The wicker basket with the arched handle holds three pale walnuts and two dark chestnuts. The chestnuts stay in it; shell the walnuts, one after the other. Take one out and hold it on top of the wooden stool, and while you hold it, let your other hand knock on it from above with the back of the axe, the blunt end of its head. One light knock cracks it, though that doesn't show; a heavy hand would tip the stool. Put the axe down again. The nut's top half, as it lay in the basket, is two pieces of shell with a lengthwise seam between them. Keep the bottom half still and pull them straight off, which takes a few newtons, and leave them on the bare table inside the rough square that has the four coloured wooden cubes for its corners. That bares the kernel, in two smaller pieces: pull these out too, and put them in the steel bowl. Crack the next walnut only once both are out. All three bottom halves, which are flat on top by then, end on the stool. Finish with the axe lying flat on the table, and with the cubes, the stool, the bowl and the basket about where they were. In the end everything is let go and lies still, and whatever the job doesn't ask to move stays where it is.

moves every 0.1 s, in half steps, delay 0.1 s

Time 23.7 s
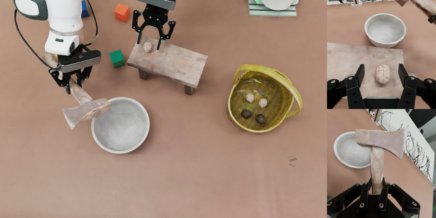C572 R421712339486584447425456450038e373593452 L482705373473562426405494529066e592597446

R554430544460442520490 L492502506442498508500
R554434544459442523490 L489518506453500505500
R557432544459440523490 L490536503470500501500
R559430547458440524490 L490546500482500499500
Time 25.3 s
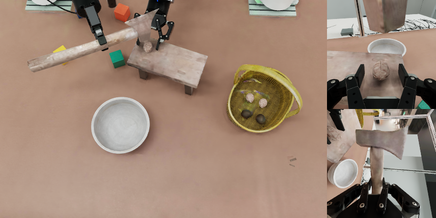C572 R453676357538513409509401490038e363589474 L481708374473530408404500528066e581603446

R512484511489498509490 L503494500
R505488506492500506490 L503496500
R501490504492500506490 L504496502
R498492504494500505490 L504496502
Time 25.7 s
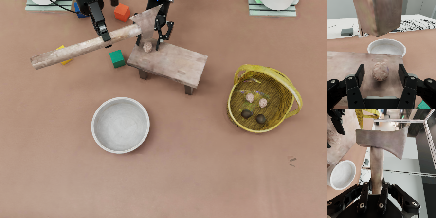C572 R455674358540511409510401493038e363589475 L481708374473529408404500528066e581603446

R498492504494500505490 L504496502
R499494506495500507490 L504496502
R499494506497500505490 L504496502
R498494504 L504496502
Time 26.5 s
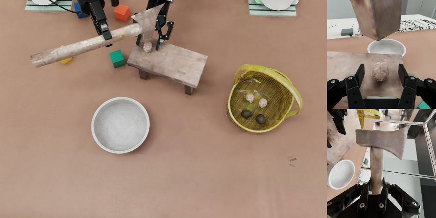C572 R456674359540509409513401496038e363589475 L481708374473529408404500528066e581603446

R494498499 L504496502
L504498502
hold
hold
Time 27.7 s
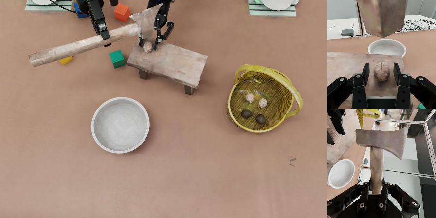C572 R455673359540509409513401495038e363589475 L481707374473529408404500529048e582602446

L499502498500500500490
hold
L499506498500500500494
L499508498
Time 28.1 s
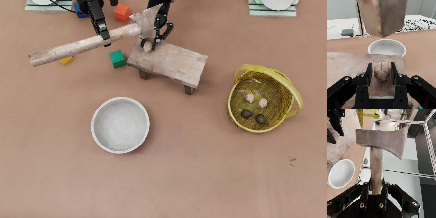C572 R455673359540509409513401495038e363589475 L481707374473529408404500529038e582602446

L499512498
L499518498
L499520498
L496520498
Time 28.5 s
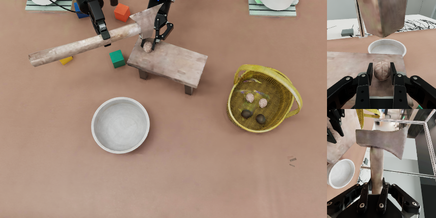C572 R455673359540510409513401495038e363589475 L481707374473529408404501529036e582602446

L496520498
L495518497
L495516497
L495516497
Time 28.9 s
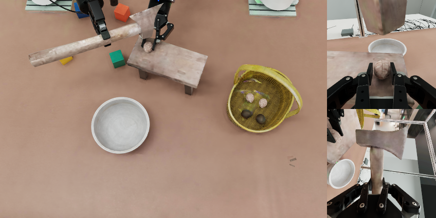C572 R455673359540510409513401495038e363589475 L482708375473529408404501529036e582602446

L495516497
L495514497
L493510498
L493504498
L492504499501500502464
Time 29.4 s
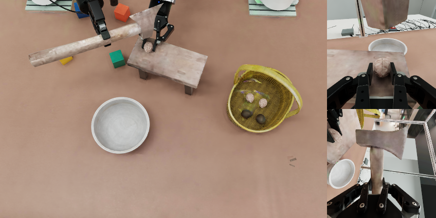C572 R455673359540510409513401495038e363589475 L482709374473529408404501529036e581603446

L494504499503500500464
L497506503503500500466
L500508503503500500469
L501508504503502500469
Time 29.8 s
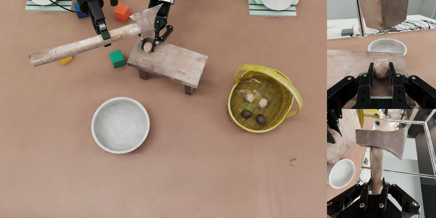C572 R455673359540510409513401495038e363589475 L481709374473528408404500528032e580603445

L501508504503502500469
L501508504
L501508504
L501508504
L501508504
L501508504
L501508504
L501508504
R502514499 L501508504
R503526497 L503508503
R503624497 L503508503
R505716496 L503508503
R506614501 L503508503
R513484507 L503508503
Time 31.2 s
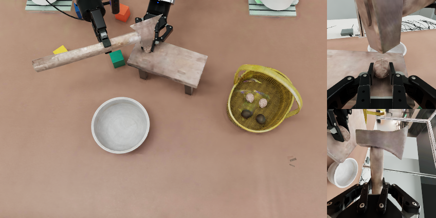C572 R454686357537510408514401495038e368589470 L481709374473528408404500529032e580603445

R519392513500492497490 L503508503
R512350521496492498490 L503508503
R492372525493496498490 L503508503
R478422523495498497490 L503508503
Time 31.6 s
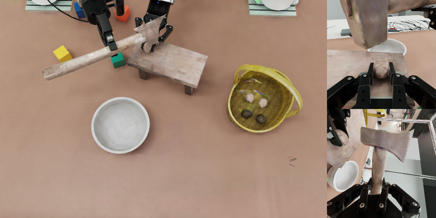C572 R459680356539511409514401494039e370589468 L481709374473528408404500529032e580603445

R475470520 L503508503
R476500515 L503508503
R479510512 L503508503
R482506512 L503508503
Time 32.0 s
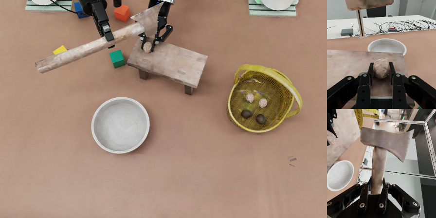C572 R458673357540510409513401495039e365589473 L481709374473528408404500529032e580603445

R485500510 L503508503
R491492508 L503508503
R494484505 L503508503
R497482505 L503508503
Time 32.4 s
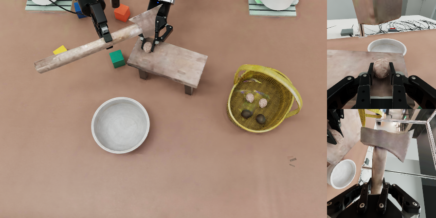C572 R456675358539511409514401494039e364589474 L481709374473528408404500529032e580603445

R498486504 L503508503
R500492503 L503508503
L503508503
R504504499 L503508503
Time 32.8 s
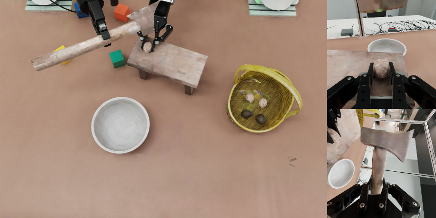C572 R455673358539509409513401495039e363589475 L481709374473528408404500529032e580603445

R506504498 L503508503
R507504499 L503508503
R506504498 L503508503
R506504498 L503508503
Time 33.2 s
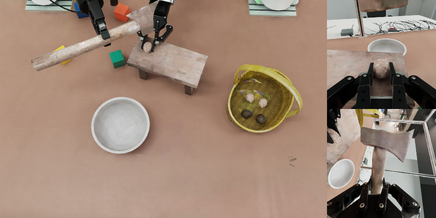C572 R455673359540509409512401496039e363589476 L481709374473528408404500529032e580603445

R506504498 L503508503
R499510496504504499490 L503508503
R493516495509508498490 L503508503
R479528494521520494490 L503508503
R464542491534532491490 L503508503
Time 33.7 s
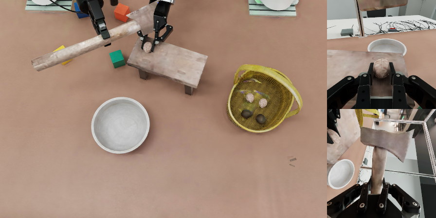C572 R454673358539509408511401495039e363589476 L481709374473528408404500529032e580603445

R453556489547540488490 L503508503
R450562489554544487490 L503508503
R448564483559548483490 L503508503
R447564476560548482490 L503508503
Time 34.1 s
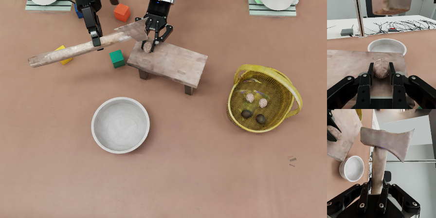C572 R446681358520526406499404473039e363589475 L481709374473528408404500529032e580603445

R445572467560548482490 L503508503
R449580462562548481490 L503508503
R451590455560546479490 L503508503
R457596450561546476490 L503508503
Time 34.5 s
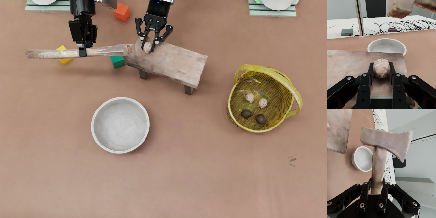C572 R433691356498551414478416450039e364589473 L481709374473528408404500529032e580603445

R459598446561544476490 L503508503
R462598443559544475490 L503508503
R464594439557544475490 L503508503
R464592437555544473490 L503508503
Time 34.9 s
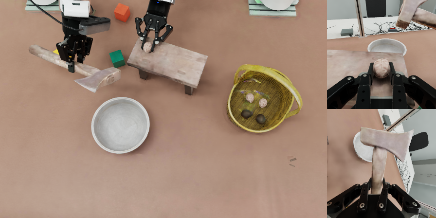C572 R422705351483576437453437438039e368590464 L481709374473528408404500529032e580603445

R459594427551542471490 L503508503
R453596420547540469490 L503508503
R443600407543540470490 L503508503
R434604399540538470490 L503508503
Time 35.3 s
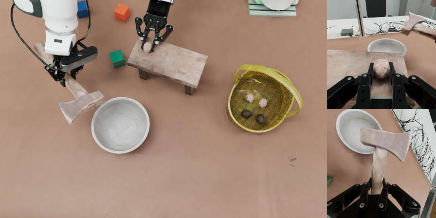C572 R411719346481592466430463439039e372593452 L481709374473528408404500529032e580603445

R430606395539538471490 L503508503
R426608393537538473490 L503508503
R442608403531532475490 L503508503
R458606413525526477490 L503508503
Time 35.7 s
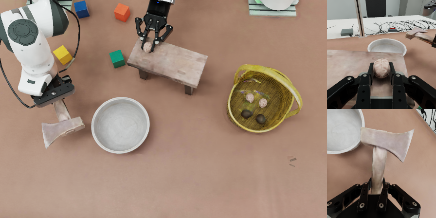C572 R397734336488599490415484451039e375601435 L481709374473528408404500529032e580603445

R484602433516516482490 L503508503
R501598450511510486490 L503508503
R516584466507504489490 L503508503
R523572474502500490490 L503508503
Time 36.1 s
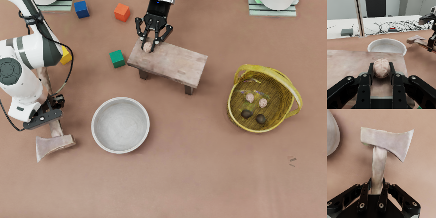C572 R390749329492600501409493459039e374611422 L481709374473528408404500529032e580603445

R521552475498498491490 L503508503
R518538475495498491490 L503508503
R513526474495500491490 L503508503
R510518474495500491490 L503508503
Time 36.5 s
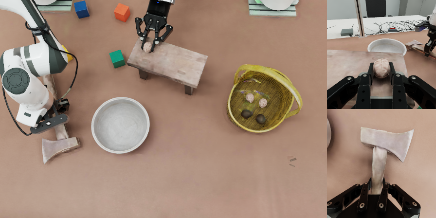C572 R391757329493600503409494459039e375615417 L481709374473528408404500529032e580603445

R510512474495500491490 L503508503
R510510474495500491490 L503508503
R510510474495500491490 L503508503
R510512477495500491490 L503508503
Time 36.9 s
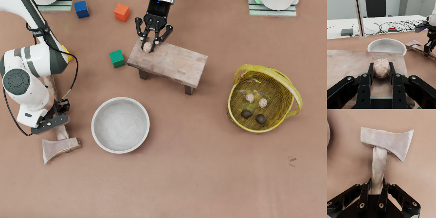C572 R391757329493600503409495459039e375616416 L481709374473528408404500529032e580603445

R506512479497500493490 L503508503
R504510486 L503508503
R504506492 L503508503
R503502497 L503508503
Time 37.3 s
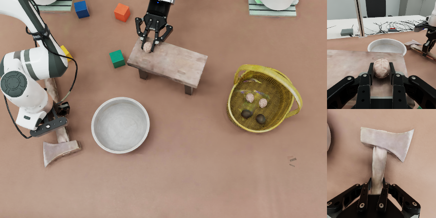C572 R392759326496600501409497459039e375617415 L481709374473528408404500529032e580603445

R503498500 L503508503
R503496503 L503508503
R501496504 L503508503
R500496503 L503508503
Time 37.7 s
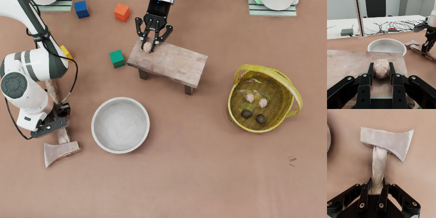C572 R393759326497600501409498459039e375618415 L481709374473528408404500529032e580603445

R498496504 L503508503
R498496504 L503508503
R498498504 L503508503
R498500504 L503508503
R498504504 L503508503
R498510504 L503508503
R498512504 L503508503
R498514504 L503508503
R498514504500500500532 L503508503
R500512503498500501531 L503508503
R498512501498500501531 L503508503
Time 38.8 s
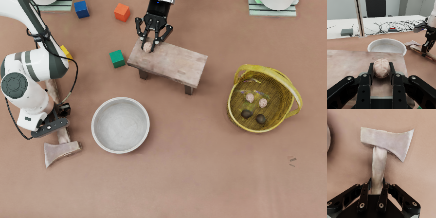C572 R393759326497600501409498459043e375618415 L481709374473528408404500529032e580603445

R497512505501500502523 L503508503
R496518511504500502509 L503508503
R496522514 L503508503
R496522514 L503508503
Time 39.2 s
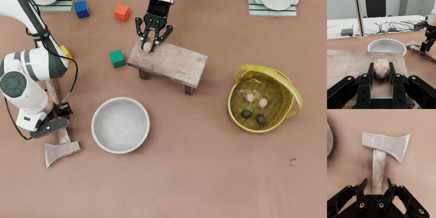C572 R393758325497600499409497459070e375618415 L481709374473528408404500529032e580603445

R496520511 L503508503
R496514508 L503508503
R498508504 L503508503
L503508503
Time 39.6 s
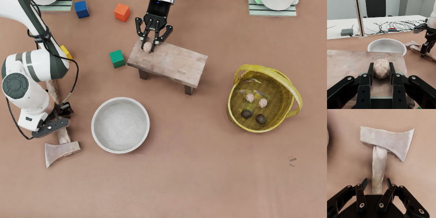C572 R393761326497600501409498459070e375619414 L481709374473528408404500529032e580603445

R499496498 L503508503
R500496497 L503508503
R500496497 L503508503
R500484497 L503508503
R500474497 L503508503
R503446500 L503508503
R505422503498498501500 L503508503
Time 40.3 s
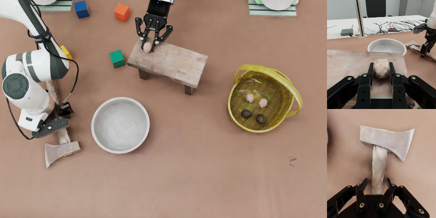C572 R393761326497600501409498459070e375618414 L481709374473528408404500529032e580603445

R525396515498492501479 L503508503
R547382529500486500479 L503508503
R578380552500476500481 L503508503
R602386572500468500500 L503508503
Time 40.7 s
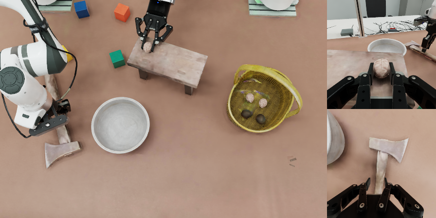C572 R397748326497600501410498456050e375613420 L481709374473528408404500529032e580603445

R619396586500462500500 L503508503
R625402594498460501500 L503508503
R625406594498458501500 L503508503
R623408591498458501500 L503508503
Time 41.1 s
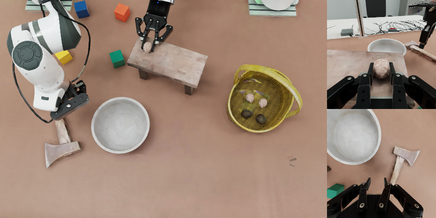C572 R417732336499600501419500441049e378605429 L481709374473528408404500529032e580603445

R620408588498458501500 L503508503
R618408585498458501500 L503508503
R618408582497456503500 L503508503
R621406577497456503500 L503508503
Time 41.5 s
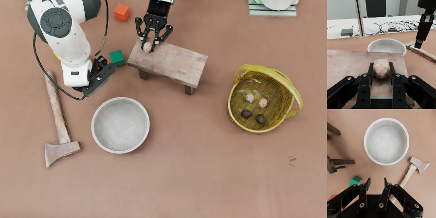C572 R438719349500600501433501426049e380600438 L481709374473528408404500529032e580603445

R625404571497458503500 L503508503
R628404566497458503500 L503508503
R627406562498458501500 L503508503
R628410559498458501500 L503508503
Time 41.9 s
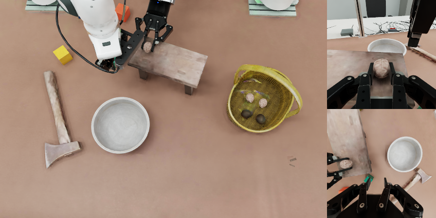C572 R459706362500600501450501414049e382598445 L481709374473528408404500529032e580603445

R614426552497464500500 L503508503
R602442543496468501500 L503508503
R575476532497476503500 L503508503
R554502523497482503500 L503508503
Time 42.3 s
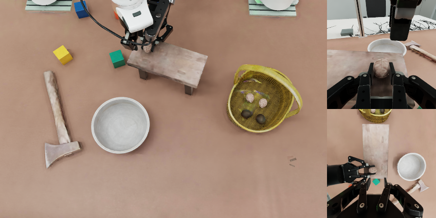C572 R476694373501600501465501406049e386598447 L481709374473528408404500529032e580603445

R534524511500490503500 L503508503
R521536504500494503500 L503508503
R515532496 L503508503
R512526493 L503508503
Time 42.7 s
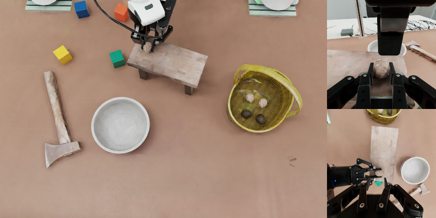C572 R480696377500600502470502405049e388599447 L481709374473528408404500529032e580603445

R512516490494498499500 L503508503
R514508489493498498500 L503508503
R514504489493498498500 L503508503
R511504488493498498500 L503508503
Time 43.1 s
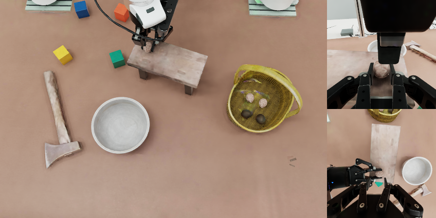C572 R480698378499600503470503405049e388599446 L481709374473528408404500529032e580603445

R510506490494498499500 L503508503
R510506490494498499500 L503508503
R509506492 L503508503
R508506494 L503508503
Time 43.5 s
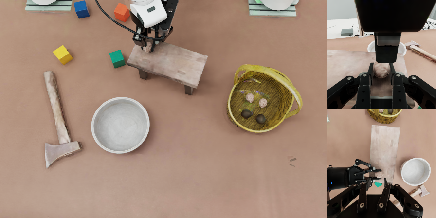C572 R481698377500600501471501404049e388599446 L481709374473528408404500529032e580603445

R503504495 L503508503
L503508503
L503508503
L503508503
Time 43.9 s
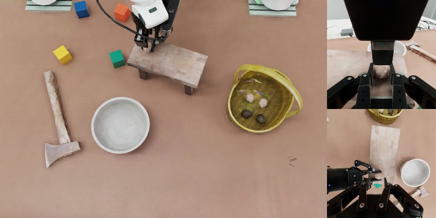C572 R482699377500600500472500404049e389600445 L481709374473528408404500529032e580603445

L503508503
L503508503
L503508503
L503508503
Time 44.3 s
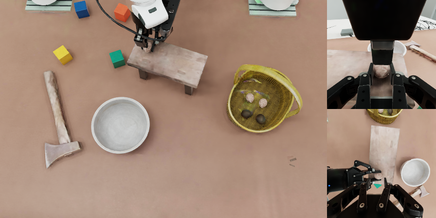C572 R482698376500600500471500404049e389600445 L481709374473528408404500529032e580603445

L503508503
L503508503
L503508503
L503508503
R500504503 L503508503
R498508501 L503508503
R498518501 L503508503
R500528500 L503508503
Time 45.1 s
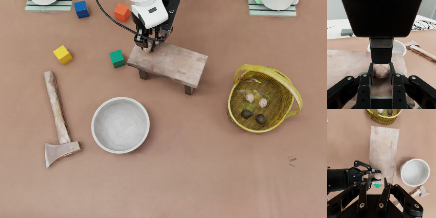C572 R482698376500600500471500404049e389600445 L481709374473528408404500529032e580603445

R500534500 L503508503
R500536500 L503508503
R500534500 L503508503
R498530501 L503508503
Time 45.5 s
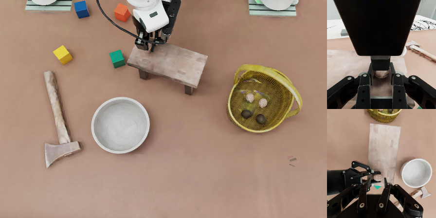C572 R482702376499600501471501404049e390601444 L481709374473528408404500529032e580603445

R497526503 L503508503
R495526504 L503508503
R494522505 L503508503
R492522506 L503508503
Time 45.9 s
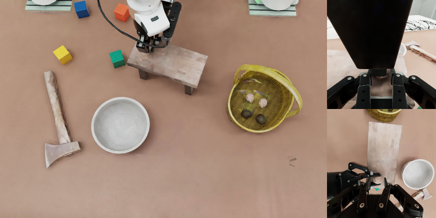C572 R483705375500600501471501404049e391602443 L481709374473528408404500529032e580603445

R492516506 L503508503
R493512503 L503508503
R493508503 L503508503
R493508503 L503508503
